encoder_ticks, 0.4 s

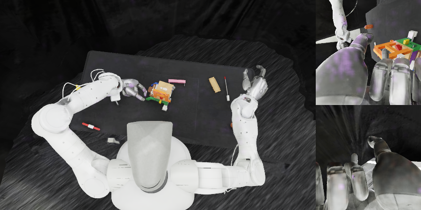R joints 3 -53 92 95 -102 -34 -27, 538 -511 344, 96 3 -27, -15 89 -42, 42, tips -48 -71 200, -47 -124 201, -24 -78 98, -3 -82 92, 18 -87 80. L joints 132 -34 -63 99 -7 24 2, 403 65 268, -54 -63 -56, 77 -10 -64, 36, tips -47 71 198, -46 115 198, -25 75 101, -5 78 96, 15 80 86. Camera 42 -27 1288, 30 1 -96, 2 -100 -1
2081,1446,3093,3124,882,1658,1739,42,-48,-71,200,-47,-124,201,-24,-78,98,-3,-82,92,18,-87,80,3551,1663,1337,3170,1965,2316,2068,36,-47,71,198,-46,115,198,-25,75,101,-5,78,96,15,80,86

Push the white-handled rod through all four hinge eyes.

2088,1479,3103,3107,856,1689,1722,41,-48,-71,200,-47,-124,201,-24,-78,98,-3,-82,92,18,-87,80,3551,1663,1337,3170,1965,2316,2068,38,-46,71,198,-46,115,198,-25,75,101,-5,78,96,15,81,86
